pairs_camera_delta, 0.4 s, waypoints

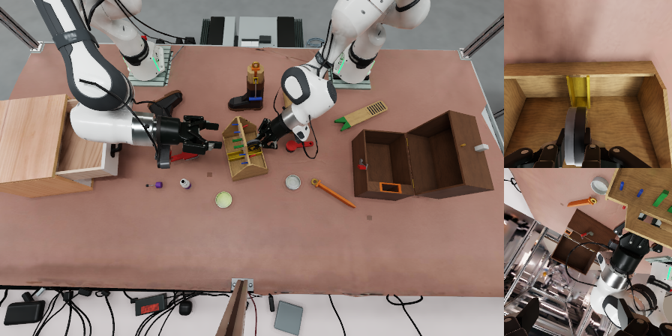R -93 -95 648, 95 4 32, -20 -70 68, 88. L 22 -104 911, -63 37 68, 21 93 -31, 22. Camera 936, 0 -32 -95

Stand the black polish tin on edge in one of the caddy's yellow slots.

R: rotation rx=+0.1 ry=-0.6 rz=-0.1 grip=+1 | L: position x=+1 y=+5 z=+13 rotation rx=-0.2 ry=-0.3 rz=-1.3 grip=-22
